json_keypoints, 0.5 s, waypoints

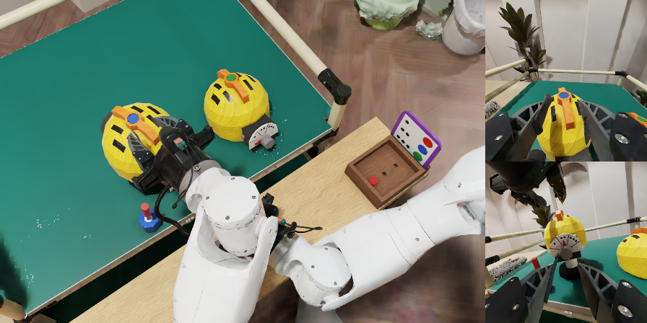R 465 -30 114, 94 34 1, 33 -91 -25, 40. L 568 18 239, 94 11 -32, 12 -99 0, 44. Camera 141 101 964, 36 -23 -90, -54 -84 0
{"right": {"points": [352.6, -70.9, 112.8, 455.2, -2.5, 121.6, 475.3, -57.1, 106.4]}, "left": {"points": [454.6, 3.8, 277.2, 571.4, -14.3, 239.2, 563.7, 49.4, 239.4]}}

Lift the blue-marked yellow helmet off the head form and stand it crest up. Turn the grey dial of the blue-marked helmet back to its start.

{"right": {"points": [386.2, -59.5, 114.2, 489.5, 6.8, 122.9, 508.1, -43.4, 109.1]}, "left": {"points": [496.7, 9.9, 257.9, 612.9, -6.2, 218.8, 605.8, 53.2, 218.9]}}
